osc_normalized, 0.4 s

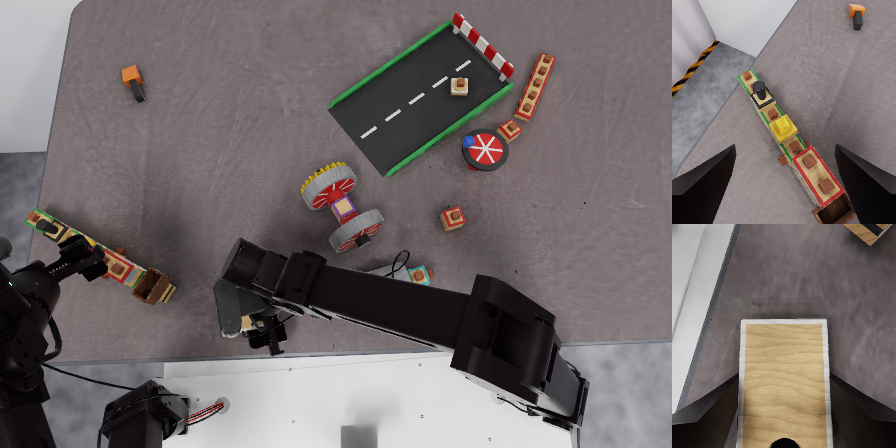R 160 178 16, -11 49 -86, 98 22 1, 63. L 220 414 189, 61 31 -73, 46 -89 0, 76. Camera 76 32 765, 30 -1 -95, -5 -100 0

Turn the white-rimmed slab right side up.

[0.000, 0.000, 0.000, 0.000, 0.000, 0.000, -0.66, 0.000, 0.000, 0.000, 0.000, 0.000, 0.000, -0.67]
